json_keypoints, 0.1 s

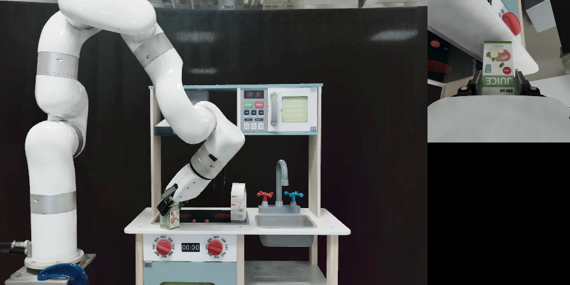R 239 160 54, -59 40 -70, -56 -83 0, 44. Camera 385 -857 269, -3 100 -4, 100 3 -1
{"arm": {"points": [309.4, 111.9, 138.9, 257.2, 186.7, 54.6, 221.1, 133.9, 54.3]}}

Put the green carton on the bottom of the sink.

{"arm": {"points": [309.4, 112.4, 138.9, 255.3, 184.3, 54.7, 223.2, 137.4, 54.4]}}
